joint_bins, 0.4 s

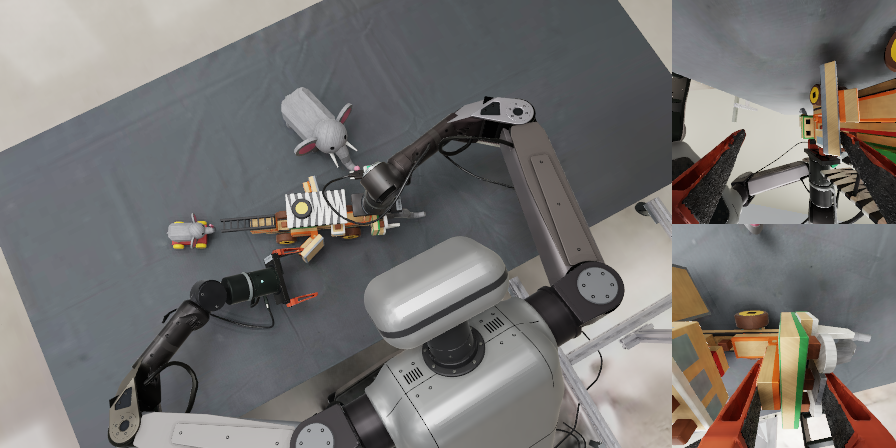R joints 29 159 -60 -13 -93 123, 345 -70 115, 1 -1 -100, -42 -91 1, 47. L joints -12 123 -63 -33 38 -104, 302 135 112, -17 -85 -50, 98 -21 2, 99. Camera 151 139 1281, 18 -10 -98, -49 -87 0

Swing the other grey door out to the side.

128 128 128 128 128 128 88 131 130 137 141 121 115 255
